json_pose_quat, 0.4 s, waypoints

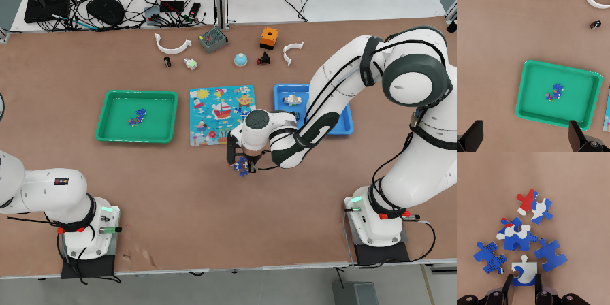R 189 -85 13, 0 0 -100, 100 -7 0, 26. L 530 491 506, 0 4 -100, 10 -99 -4, 90. Camera -233 9 1076, 41 0 -91, -4 -100 -1
{"right": {"position": [0.189, -0.085, 0.013], "rotation": [0.002, -0.732, -0.682, -0.002], "gripper": 0.026}, "left": {"position": [0.530, 0.491, 0.506], "rotation": [0.019, -0.998, -0.051, -0.003], "gripper": 0.090}}

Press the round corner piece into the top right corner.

{"right": {"position": [0.210, -0.089, 0.044], "rotation": [0.001, -0.732, -0.681, -0.001], "gripper": 0.016}}
